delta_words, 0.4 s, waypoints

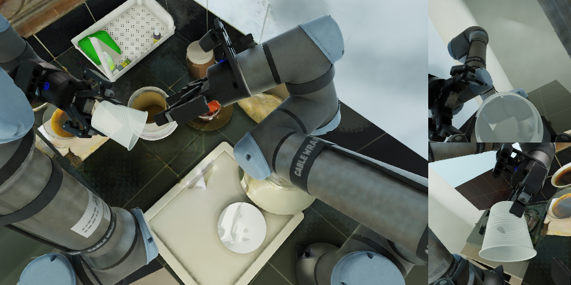R -97 428 238, -89 40 -20, 10 62 78, 88. L -204 454 234, 84 -11 -53, -43 48 -77, 65. Camera 759, 1 93 38, 100 -1 0

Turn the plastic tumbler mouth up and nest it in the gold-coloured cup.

R left 66 down 34 near 15 tipaway 0 close 1 L right 0 close 40
